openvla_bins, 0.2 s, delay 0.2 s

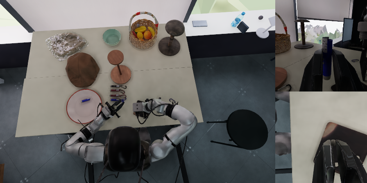R 14 120 920, -49 31 82, -6 -95 32, 7. L -90 61 859, 75 -66 -5, 63 74 -24, 12. Camera 989, 1 -30 -95

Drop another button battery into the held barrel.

114 108 102 129 125 119 0 128 128 128 128 128 128 0
